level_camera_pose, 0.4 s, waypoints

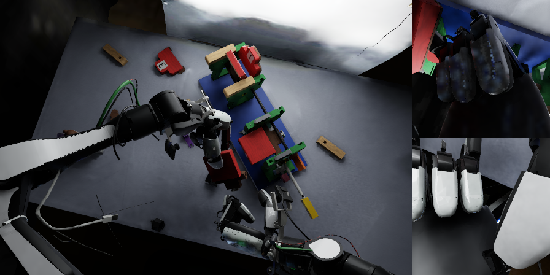R 92 829 59, 9 85 53, 97 -20 14, 62, tips 42 116 73, 47 28 80, 26 78 11, 41 75 -2, 54 74 -18. L 37 841 151, 65 29 -70, 34 72 61, 17, tips 40 -93 74, 40 -49 76, 23 -72 15, 36 -75 1, 52 -72 -12. Camera 985, 0 97 24, 100 0 0
R523707265509585553597480514062t500500500i500500500m500500500r500500500l500500500 L509710288565529430534572561017t500500500i500500500m500500500r500500500l500500500

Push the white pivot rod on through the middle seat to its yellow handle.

R539710264502592539596487525037t501493499i501509499 L504712288579516441532571562000
